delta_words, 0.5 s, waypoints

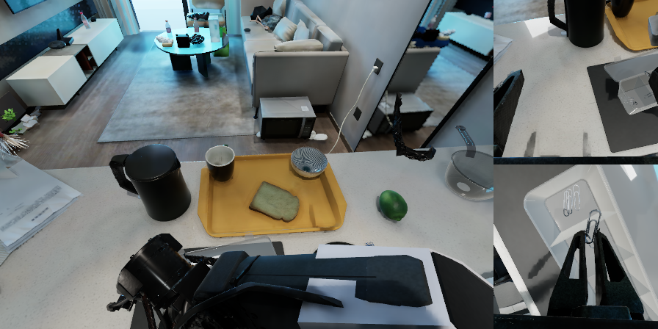R -119 460 81, -39 90 18, 30 -6 95, 7. L -285 288 -23, 7 26 96, 99 8 -9, 101. Camera 573, 0 74 68, 100 0 0

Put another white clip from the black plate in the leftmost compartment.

R left 27 down 54 near 4 tipaway 1 ccw 4 close 7 L down 3 tipaway 0
